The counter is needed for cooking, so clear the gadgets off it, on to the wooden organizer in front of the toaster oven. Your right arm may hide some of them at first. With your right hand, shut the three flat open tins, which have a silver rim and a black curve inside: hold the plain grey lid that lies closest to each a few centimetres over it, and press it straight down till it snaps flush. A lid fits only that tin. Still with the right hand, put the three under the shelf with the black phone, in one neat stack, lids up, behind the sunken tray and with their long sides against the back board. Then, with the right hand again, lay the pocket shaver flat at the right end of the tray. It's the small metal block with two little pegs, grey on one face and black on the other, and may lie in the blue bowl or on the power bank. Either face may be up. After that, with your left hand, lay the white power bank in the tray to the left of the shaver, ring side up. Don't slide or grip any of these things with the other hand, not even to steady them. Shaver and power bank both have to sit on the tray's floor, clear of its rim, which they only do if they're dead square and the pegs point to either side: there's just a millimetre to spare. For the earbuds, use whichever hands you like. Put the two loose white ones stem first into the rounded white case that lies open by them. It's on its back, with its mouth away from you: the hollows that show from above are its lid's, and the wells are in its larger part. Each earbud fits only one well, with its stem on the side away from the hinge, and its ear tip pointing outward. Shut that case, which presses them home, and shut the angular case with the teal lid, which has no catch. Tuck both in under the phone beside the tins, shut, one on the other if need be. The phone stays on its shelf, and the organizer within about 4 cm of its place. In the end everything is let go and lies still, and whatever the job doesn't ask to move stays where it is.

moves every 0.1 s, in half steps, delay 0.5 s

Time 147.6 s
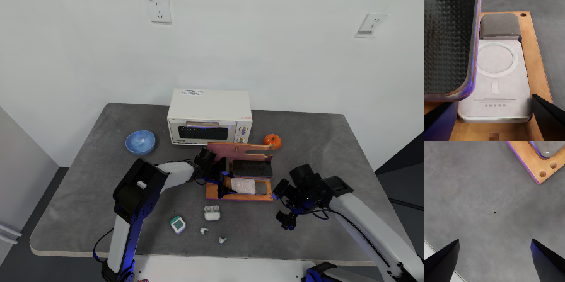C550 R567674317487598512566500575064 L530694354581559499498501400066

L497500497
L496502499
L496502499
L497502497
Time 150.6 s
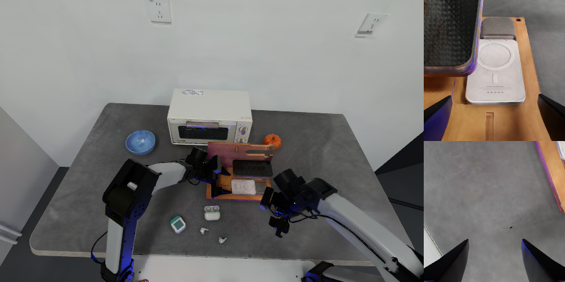C550 R557677314488599508542498591047 L522689353583555499500498400077

R482506496501482499500 L459484491497486503500
R479506496501482499500 L459484491499486501500
R473506494501478496500 L444482486497482503500
R467508491501472496500 L430476483494478506500
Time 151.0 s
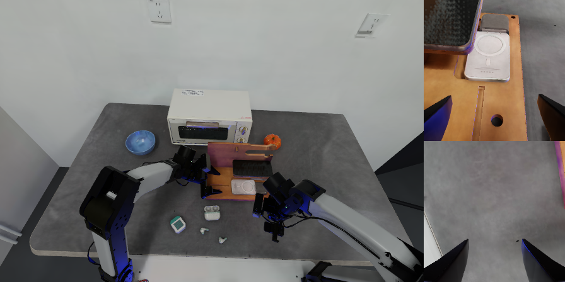C550 R551679312488599506525497597047 L510683349581558504508495400077

R469508492503472497500 L430478483494478506500
R469508492503472497500 L429480479494478506500
R467508491501472496500 L430482478494478506500
R480506495500482497500 L457484490499486504500
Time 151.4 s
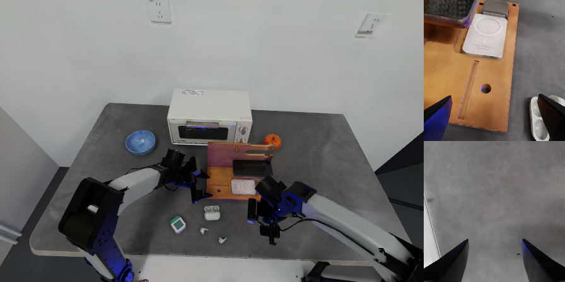C550 R546680310489599504512497599047 L500681345578561510519491402077

R480506495501482499500 L457486487497488506500
R474506492501476499500 L443482484497484506500
R469508489501472496500 L429480479496480507500
R480506495500482497500 L457486487499488504500
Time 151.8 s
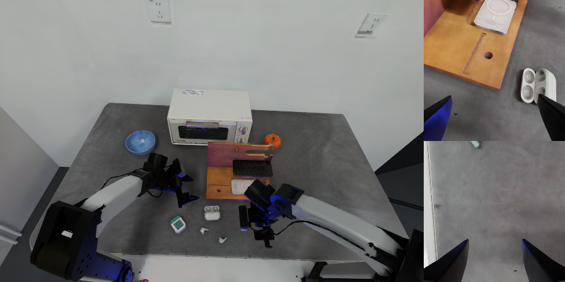C550 R540682309491600503494496600047 L485678340573566518533488406077

R480506495501482499500 L457488487499488504500
R474508492501476499500 L443484484499484504500
R469510489501470496500 L429480479496480507500
R469510489501470496500 L429480476496480507500
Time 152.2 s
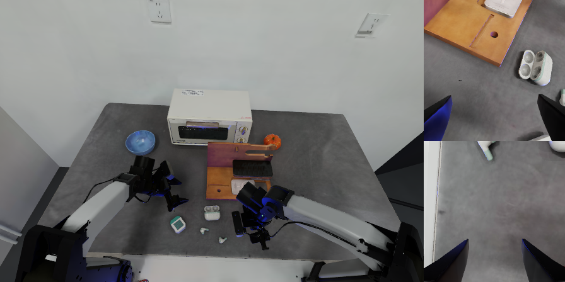C550 R536683307492600502481497598047 L475676337568570522544486411077

R469510489501472496500 L430480475497482509500
R469510489501472496500 L430478478497482509500
R481506493500482497500 L456484488500490506500
R481506493500480497500 L457484487500490506500
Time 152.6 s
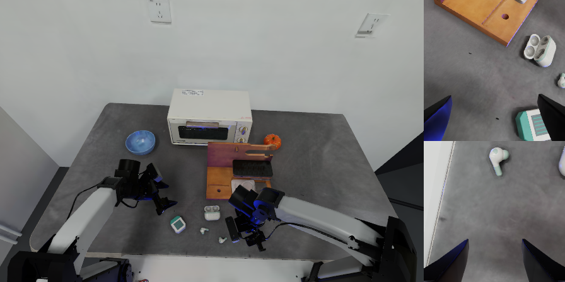C550 R531685306494600501467497594047 L464675333562574527554484417077

R476508491500476497500 L443480484500484508500
R471510487500472497500 L429478479499480510500
R471510489501472496500 L432480479497482509500
R474510492501476496500 L440482482499486507500
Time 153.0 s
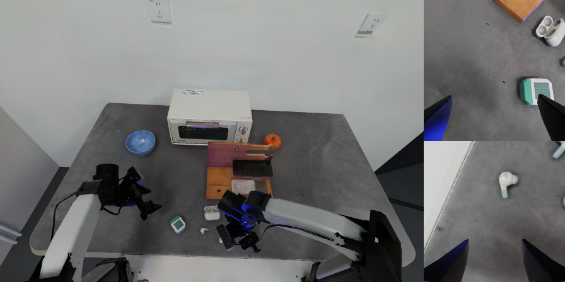C550 R526686304496600501453497588047 L452673328555578529565483426077

R480508492500480497500 L452484484500490508500
R486506492500484497500 L462486488502492507500
R487506493500486497500 L467486494503494506500
R491506495500490497500 L479488499504496504500
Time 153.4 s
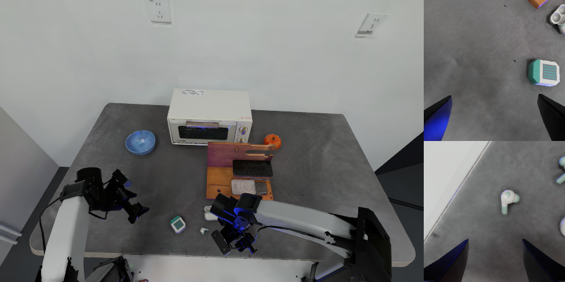C550 R521687302497600501440498580047 L440671323547582532574483435077

R491506495500488497500 L489490503
R487506493500486497500 L496490504
R486506492500484497500 L496490507506502503500
R487506493498486496500 L497490509506502503500
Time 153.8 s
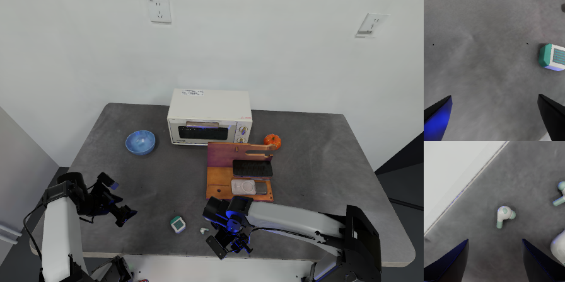C550 R517688301498600501432498573047 L432670320542585533579483442077

R489506495498486496500 L497490509506500503500
R490508493498486496500 L499490507506500503500
R494506492498488496500 L499492507
R500504494500494497500 L499496504
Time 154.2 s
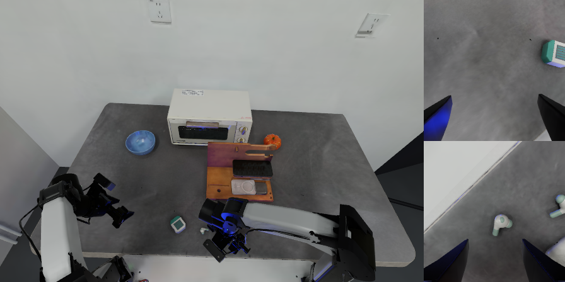C550 R515689300499600501427498568047 L431670319541585533580483442077

R504504496
R506504497
R503502497
R503502497
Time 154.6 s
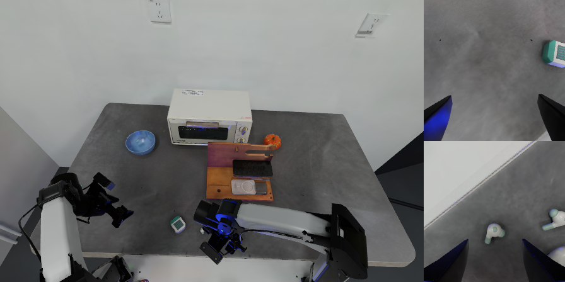C550 R512690300499600501422499562047 L431669320540585534580485441077

hold
hold
hold
R501516501499512499487
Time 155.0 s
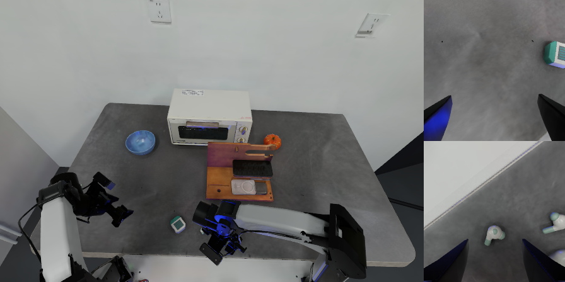C550 R512690300500600501421499562047 L431669320540585534580486441077

R500528506499524499487
R499528507500524500493
R496524507501518501500
R496522504501510501500
R496520504500508500500
R496514504
R497514503
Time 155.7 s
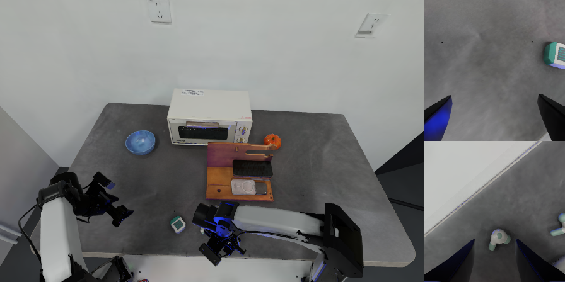C550 R513694299501600500427501568034 L431669320540585534580486441077

R497516503
R497518503
R497514503
R497506503
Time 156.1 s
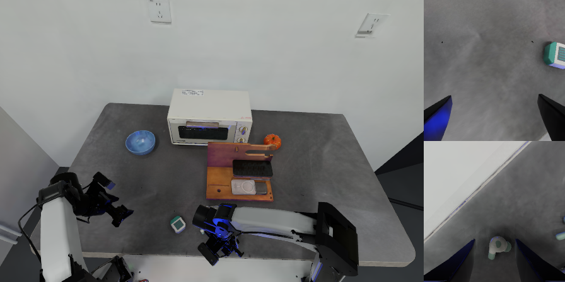C550 R512697300502600500430501571034 L431669320540585535580486441077

R497502503
hold
hold
hold
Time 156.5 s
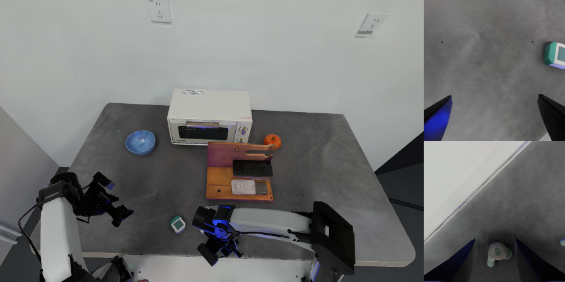C550 R512700300502600500430501571034 L431669320540585535580486441077

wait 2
R500500500500500503494
R500500500499500501494
R500500500500500500488
R499498499500500500488
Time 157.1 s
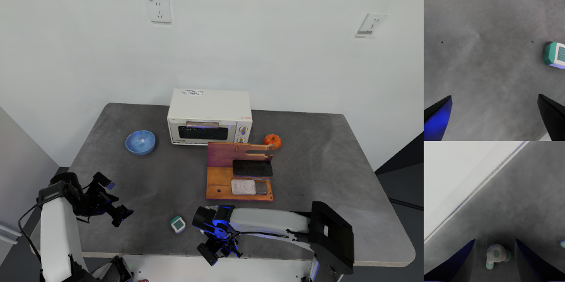C550 R512700300502600500430501572034 L431669320540585535580486441077

R500500497500500500488
R500500500500500500489
R500500500500500500491
R500500500500500500492
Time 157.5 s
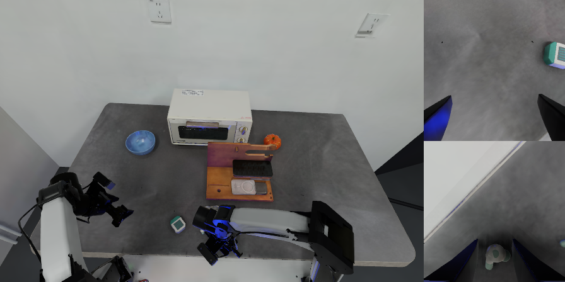C550 R512700300501600501431500572025 L431669320540585535580486441077

R500500500500500500495
R500500500500500500495
R500500500500500500504
hold
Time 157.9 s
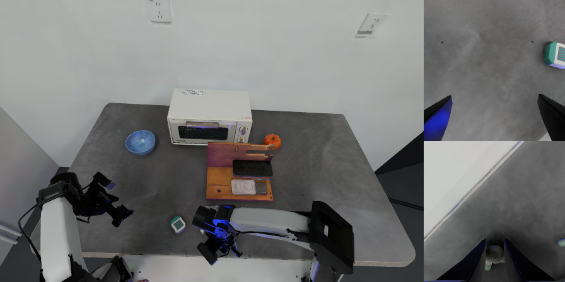C550 R512700300501600501431500572015 L431669320540585535580486441077

hold
hold
R500476503499510501500
R500450508497520503500
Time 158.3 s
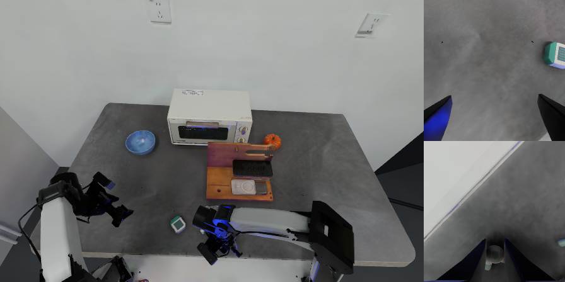C550 R512700300501600501431500572015 L431669320540585535580486441077

R499454513497532506500
R500474514496540504500
R502490513496544504500
R499492516496546504500
R498492517497546506500
R495492517497544506500
R495490517496544507500
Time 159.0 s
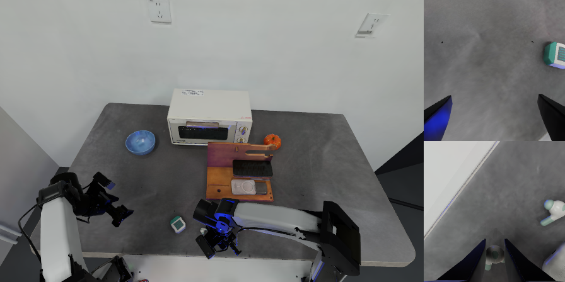C550 R511693303498600500444499583015 L431669320540585535580486441077

R493490519497546509500
R493490521497546509500
R492490520499546507500
R492490520499544507500
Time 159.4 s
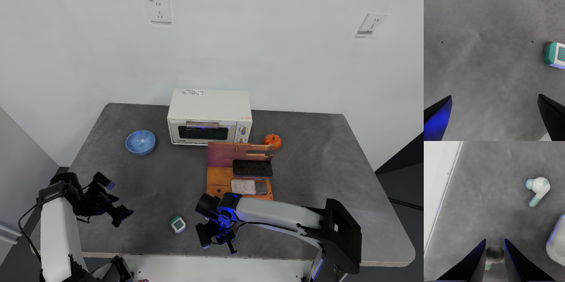C550 R512692305495600498469500595015 L431669320540585535580486441077

R492490520497544509500
R493490521497546509500
R493490521499546507500
R492488523499546507500
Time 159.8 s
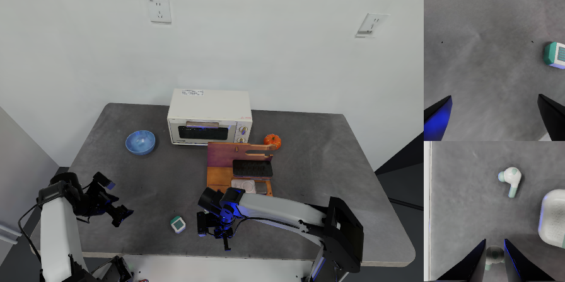C550 R511691309491600498496501600015 L431669320540585535580486441077

R492488523500546508500
R492490523500546508500
R492490523499544507500
R495492523499546507500
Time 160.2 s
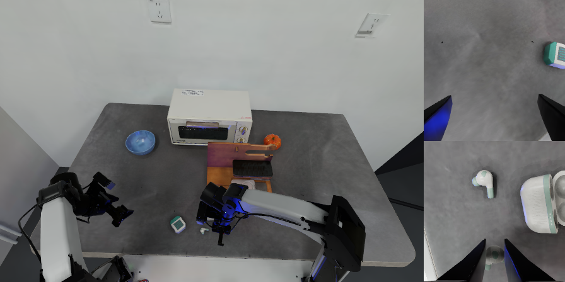C550 R511690312487599499524504597015 L431669320540585535580486441077

R494490524499546507500
R494490524499546507500
R495490526502546507500
R495490526502546507500
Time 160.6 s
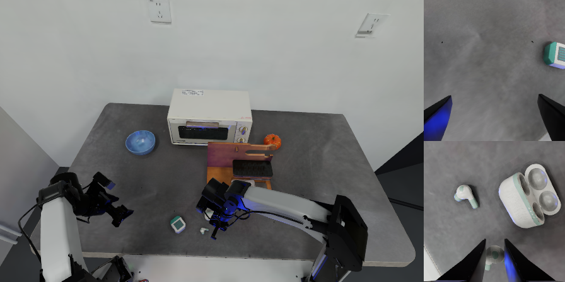C550 R510688315484599502549507587015 L431669320540585535580486441077

R495490526502546507500
R496490527500544506500
R496490527500540506500
R498492523502532504500
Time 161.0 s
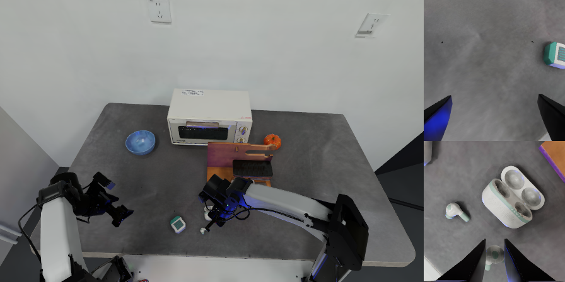C550 R510687318481598504571511570015 L431669320540585535580486441077

R499494518503528503500
R498494520503528503500
R498494520504524501500
R499494518504518501500
